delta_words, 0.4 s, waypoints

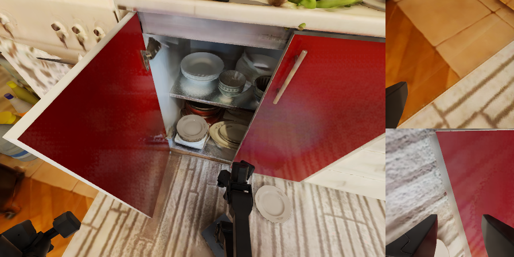R 221 735 246, 35 76 55, 40 -65 65, 30. L -445 572 42, -45 65 61, 80 0 60, 86. Camera 856, 0 81 58, 100 0 0

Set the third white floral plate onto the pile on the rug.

R left 48 up 33 away 18 tipaway 3 ccw 13 tipright 1 close 1 L right 0 tipaway 0
